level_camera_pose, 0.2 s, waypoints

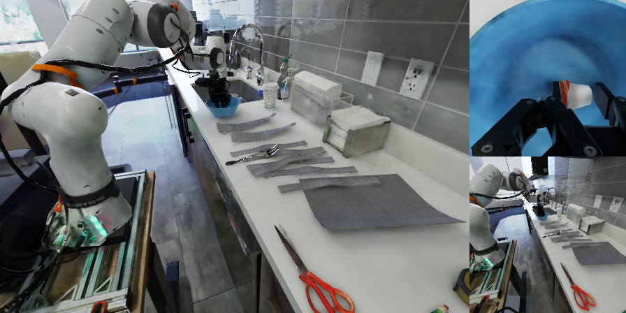R -92 453 1146, 0 100 -1, -75 1 66, 42. Camera 475, -2 55 84, 100 4 0
R477613536500600499425501566042

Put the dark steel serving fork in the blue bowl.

R477608536499600499425500566042
